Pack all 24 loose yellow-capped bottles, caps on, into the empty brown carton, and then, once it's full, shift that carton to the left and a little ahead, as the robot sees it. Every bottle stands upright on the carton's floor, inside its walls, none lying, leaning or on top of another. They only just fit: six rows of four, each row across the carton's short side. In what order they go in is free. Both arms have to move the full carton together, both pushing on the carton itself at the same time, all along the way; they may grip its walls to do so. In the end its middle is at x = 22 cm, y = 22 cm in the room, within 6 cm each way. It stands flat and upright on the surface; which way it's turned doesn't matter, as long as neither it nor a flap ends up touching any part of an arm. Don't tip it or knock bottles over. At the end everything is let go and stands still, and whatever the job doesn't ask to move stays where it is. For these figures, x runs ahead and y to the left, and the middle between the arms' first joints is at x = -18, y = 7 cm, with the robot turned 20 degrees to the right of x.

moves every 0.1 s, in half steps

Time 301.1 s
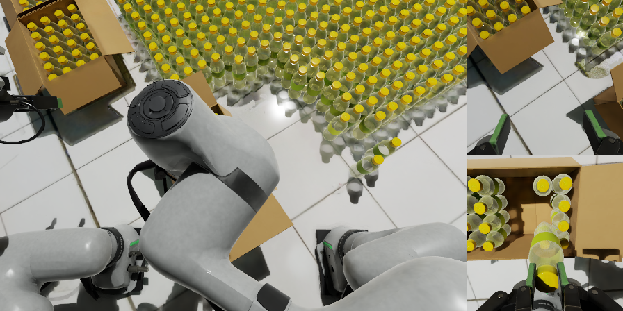C574 R479640281499600499549500413030e578565213 L379632329500588548600500499091e394589179

hold
hold
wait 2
R504512500
R506526502
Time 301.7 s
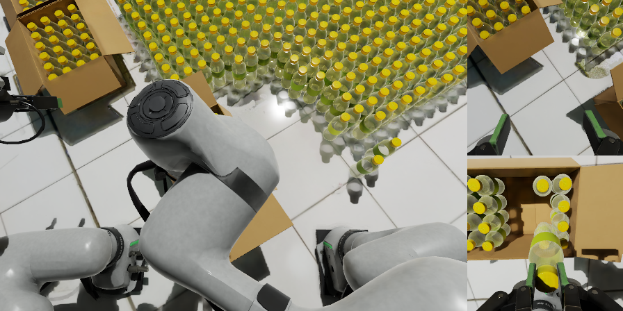C574 R479640281499600499549499413030e578565213 L379632329500588548600500499091e394589179

R506548502
R504568502
R500588504
R498602506
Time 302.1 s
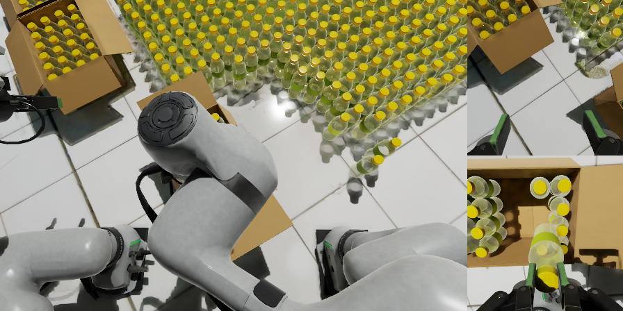C574 R481648280501600498549498413030e577565213 L379632329500588548600500499091e394589179

R496610506
R496612506
R494612504
R494612504
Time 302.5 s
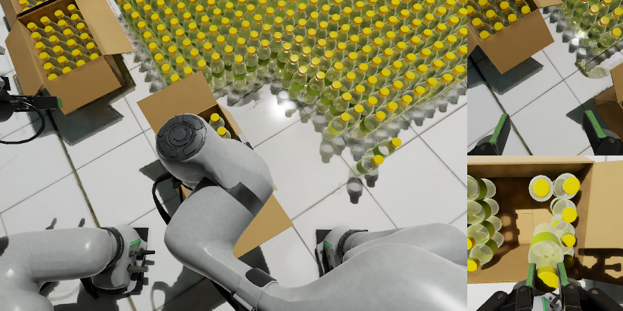C574 R481662281500600499549499413030e575565215 L379632329500588548600500499091e394589179

R494612502
R496612496
R496586496
R496578494
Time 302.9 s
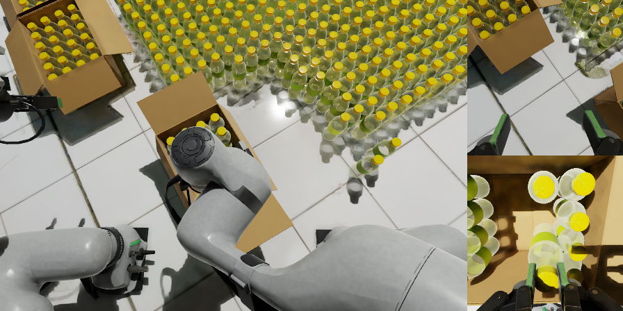C574 R480675282499600498550499413030e572564220 L379632329500588548600500499091e394589179

R496570494
R496566494
R496564494
R496558494
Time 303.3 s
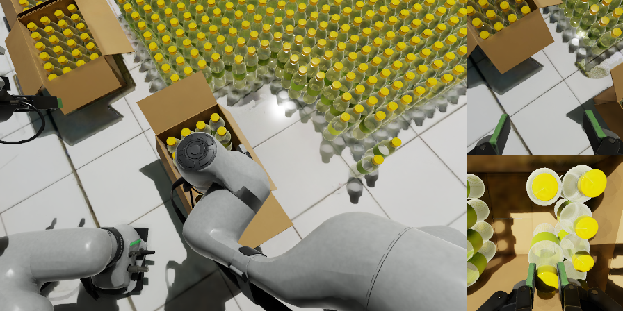C574 R480682282499600498550499413030e571564225 L379632329500588548600500499091e394589179

R496552494
R496542494
R495538492
R495536492
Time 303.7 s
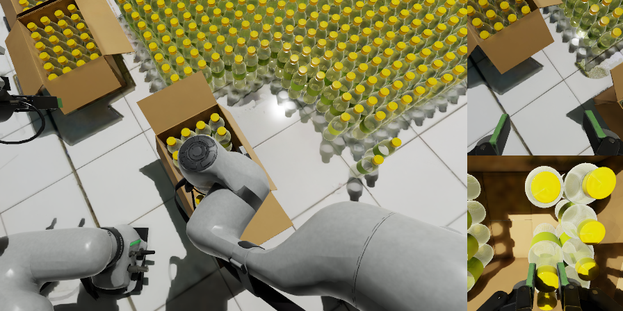C574 R480686282499600498550498413030e569563229 L379632329500588548600500499091e394589179

R497536492
R497532492
R497530492
R497530492
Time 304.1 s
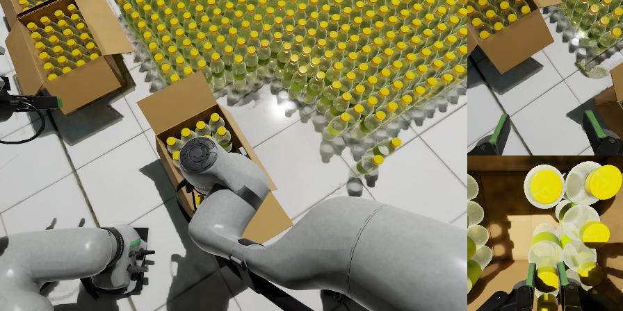C574 R480689282499600498549498413030e569563231 L379632329500588548600500499091e394589179

R497526492
R497522492
R497520492
R497518492
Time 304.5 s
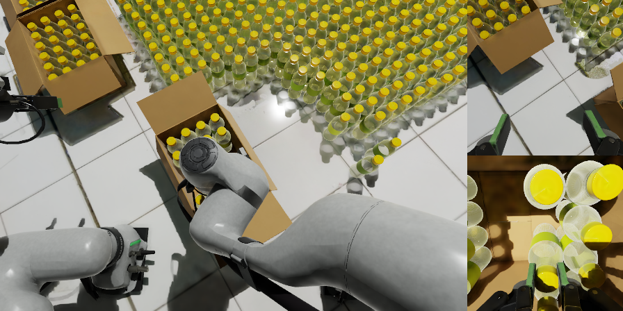C574 R480690282499600497549498413030e568563232 L379632329500588548600500499091e394589179

R497516492
R497516492
R497514492
R496510494
